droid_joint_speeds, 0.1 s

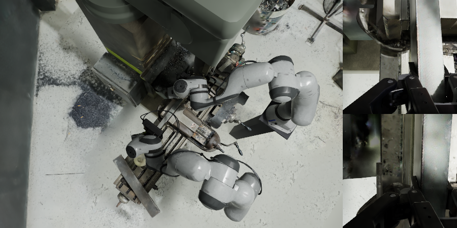R joints 18 34 15 -95 -20 121 -47, 579 7 62, -1 -17 -99, -100 -1 1, 25. L joints 4 23 6 -115 -45 122 -50, 578 283 61, -1 -57 -83, -100 0 1, 26. Camera 414 355 1410, 11 -14 -98, -79 -61 0

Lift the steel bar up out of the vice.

[0.00, -0.02, 0.00, 0.02, 0.01, -0.04, -0.01, 1.00, 0.00, -0.03, 0.00, -0.01, 0.01, -0.02, -0.02, 1.00]
